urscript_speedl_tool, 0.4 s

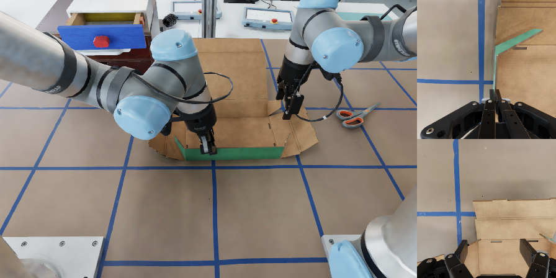R 234 509 559, 0 100 1, 5 1 -100, 82. L 22 527 413, 26 97 3, -5 -2 100, 4. Camera 577, 2 76 65, 100 -2 0

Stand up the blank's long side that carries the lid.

speedl(in_tool([0.000, 0.047, 0.009, 0.00, 0.00, 0.00]), a=5) # right
rq_move(1) # right
speedl(in_tool([0.000, 0.000, 0.000, 0.00, 0.00, 0.00]), a=5) # left
rq_move(251) # left
